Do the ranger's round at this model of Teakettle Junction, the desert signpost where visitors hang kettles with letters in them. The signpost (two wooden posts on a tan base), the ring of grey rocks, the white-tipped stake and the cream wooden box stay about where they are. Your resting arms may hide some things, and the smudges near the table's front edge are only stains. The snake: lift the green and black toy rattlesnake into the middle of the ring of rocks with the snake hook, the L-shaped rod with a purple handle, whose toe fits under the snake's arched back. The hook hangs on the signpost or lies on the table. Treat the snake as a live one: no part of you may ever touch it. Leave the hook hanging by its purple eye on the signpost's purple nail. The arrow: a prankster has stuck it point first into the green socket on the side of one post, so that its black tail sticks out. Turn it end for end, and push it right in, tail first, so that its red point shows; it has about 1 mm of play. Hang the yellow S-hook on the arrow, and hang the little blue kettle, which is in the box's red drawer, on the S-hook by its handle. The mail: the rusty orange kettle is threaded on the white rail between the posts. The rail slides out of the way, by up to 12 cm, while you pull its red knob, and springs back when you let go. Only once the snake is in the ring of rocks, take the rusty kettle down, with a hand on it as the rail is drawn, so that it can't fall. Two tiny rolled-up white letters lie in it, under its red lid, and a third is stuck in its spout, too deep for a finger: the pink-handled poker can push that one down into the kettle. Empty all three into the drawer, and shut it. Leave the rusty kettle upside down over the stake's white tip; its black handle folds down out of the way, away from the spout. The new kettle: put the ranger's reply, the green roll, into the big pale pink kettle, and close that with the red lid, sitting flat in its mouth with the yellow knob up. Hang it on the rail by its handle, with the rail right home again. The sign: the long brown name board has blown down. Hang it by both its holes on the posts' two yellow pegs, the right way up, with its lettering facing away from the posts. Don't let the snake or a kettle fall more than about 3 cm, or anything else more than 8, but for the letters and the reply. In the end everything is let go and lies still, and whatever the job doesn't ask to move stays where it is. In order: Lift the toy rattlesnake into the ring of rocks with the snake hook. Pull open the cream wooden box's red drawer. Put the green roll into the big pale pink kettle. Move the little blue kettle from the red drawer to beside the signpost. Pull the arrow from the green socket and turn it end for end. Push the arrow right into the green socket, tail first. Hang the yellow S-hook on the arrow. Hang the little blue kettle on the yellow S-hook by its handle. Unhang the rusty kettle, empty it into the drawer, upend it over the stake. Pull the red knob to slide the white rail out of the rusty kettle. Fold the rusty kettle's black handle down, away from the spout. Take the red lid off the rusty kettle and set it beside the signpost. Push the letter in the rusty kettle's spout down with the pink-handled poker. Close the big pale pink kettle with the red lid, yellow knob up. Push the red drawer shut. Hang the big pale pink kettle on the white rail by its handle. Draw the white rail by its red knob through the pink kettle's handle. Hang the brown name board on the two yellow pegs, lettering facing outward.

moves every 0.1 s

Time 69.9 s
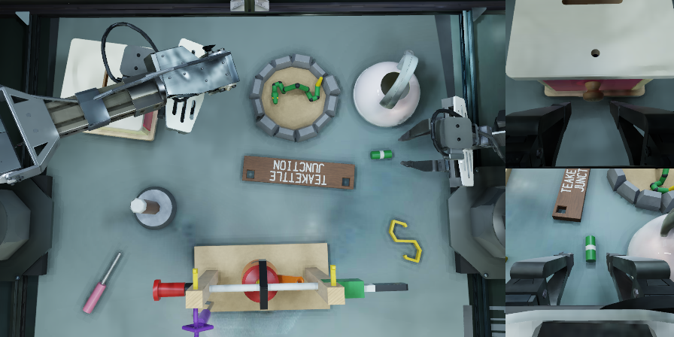C583 R570700280428569498503501400036 L461696306444582508483498401039

R499499498 L492500502502498498500
R499500498 L494495503502498498500
R498499498 L495494502502498497500
R499499499 L495493503503498497500
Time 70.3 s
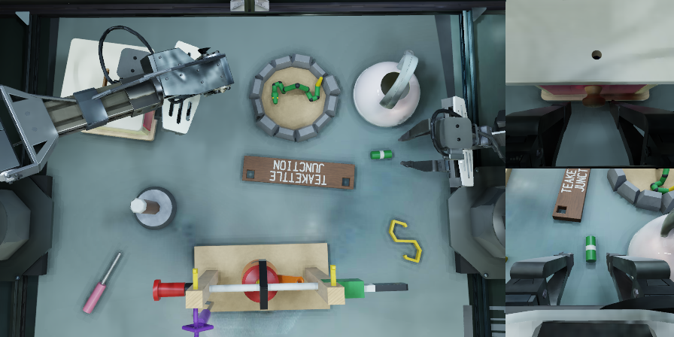C583 R570700280428569498503501400036 L459699306444582508484498401039

R499499499 L495494503503498497500
R499499498 L494495503503499497500
R499499498 L496493502502499497500
R499499498 L498491502502498498500
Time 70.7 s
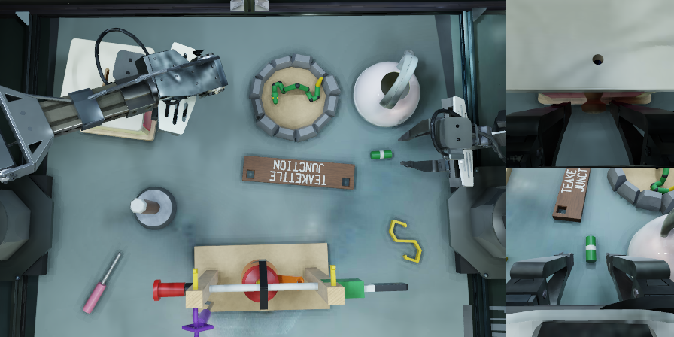C583 R570700280428569498503501400036 L458701307445583508484499401039

R499499498 L499489502502498498500
R499500497 L499489501
R499499498 L499489501
R499500498 L499489502
R499499498 L499489502
R498499498 L500488502502499498500
R498499498 L500488502502499498500
R499499499 L500488501
R499499498 L500488502502499498500
R499499499 L499489502
R499499498 L500488502502499498500
R499499498 L500489501
R499500497 L499489501
R499499498 L500488501
R499499499 L500488501502499498460
R499499499 L500488502502499498461
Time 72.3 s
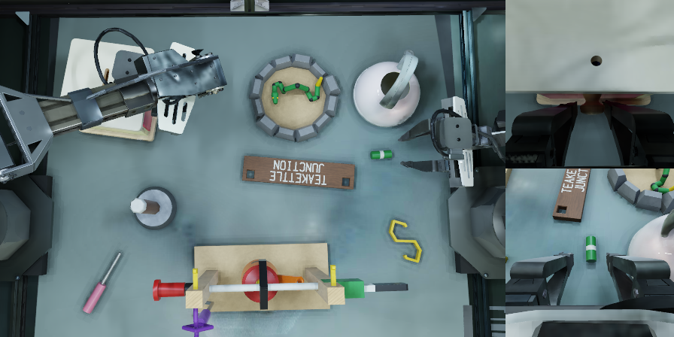C583 R570700280428569498503501400036 L457701307445583508484499401024

R499499499 L500488501502499498474
R499499498 L500488501502499498478
R499499498 L500489501502499498478
R499499498 L500489501501499498478
R499499498 L500489501
R499500498 L500489501
R499499498 L500489501
L500488501
L513489499
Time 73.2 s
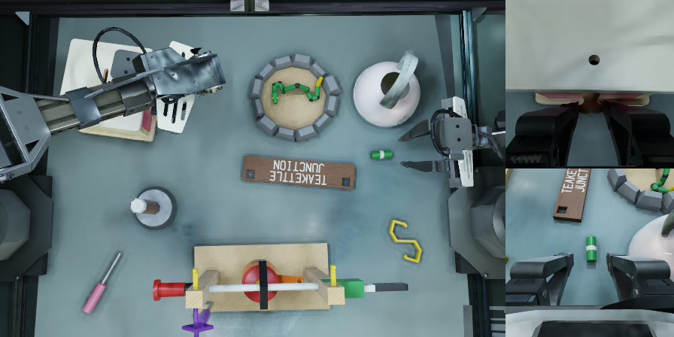C583 R570700280428569498503500400036 L458700307446584508485499401023

R499499498 L526492497
R499500498 L539494495
L542497493
L532497494
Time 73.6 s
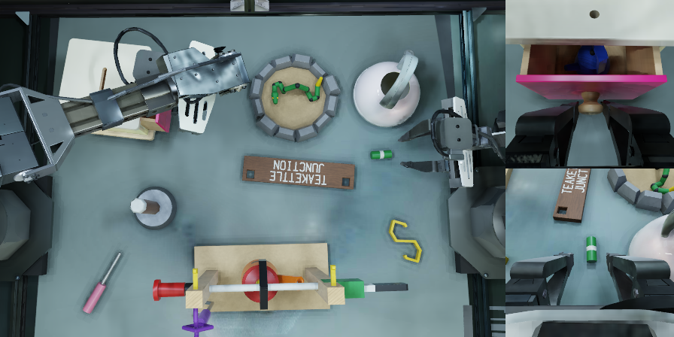C583 R570700279428569498502500400036 L468699306446584507486499401023

L528498495
L526499496
L525498497
L522499496
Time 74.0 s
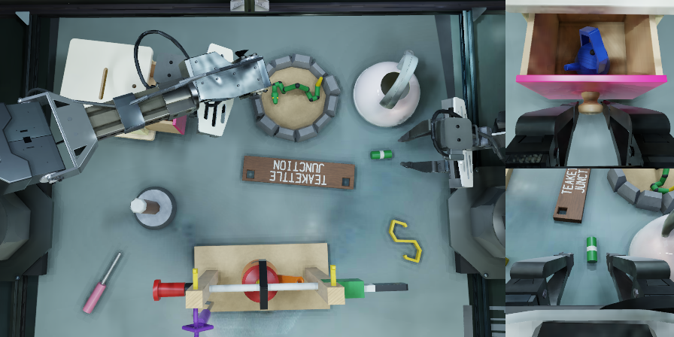C583 R570700279427569499502500400036 L475699305446584507486499401023

L516498497
L514498497
L514498497
L514499497
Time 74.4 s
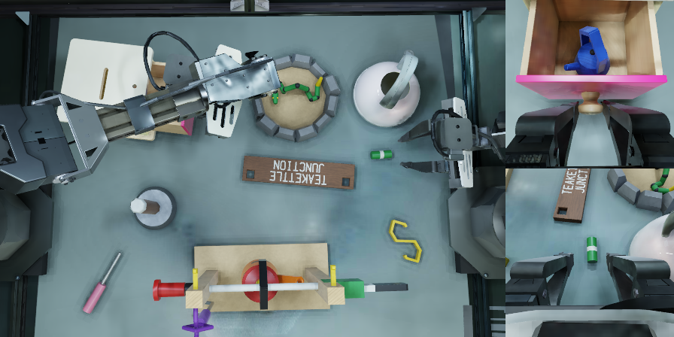C583 R570700279427569499502500400036 L478699304446584507486499401023

L514498497
L515498497
L515498497
L511497497
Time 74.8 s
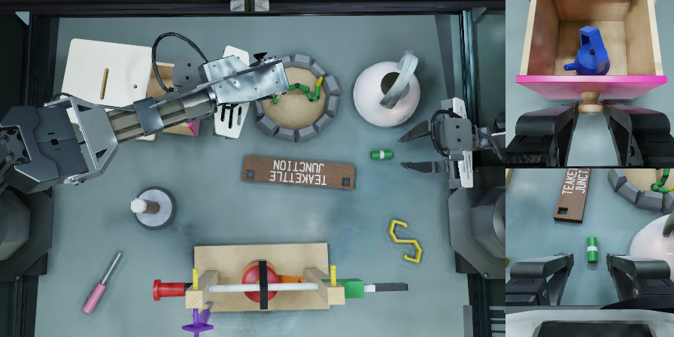C583 R570700279427569498502500400036 L481700304446584507486500401023

L508497498
L507497498
L506497498
L506497498
L506497499
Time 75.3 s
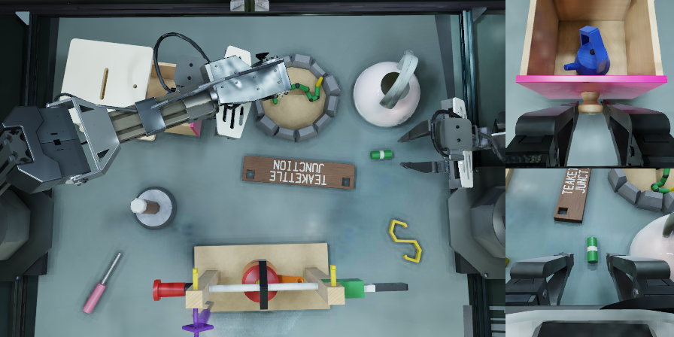C583 R570700279427569498502500400036 L481699304446584507486500401023

L505498498
L504498498
L504498499
L503498499
L503498499
L504498499
L503498499
L504499498
L504498498
L504498498
R500504501 L504498499
R501514504501499500500 L503498499
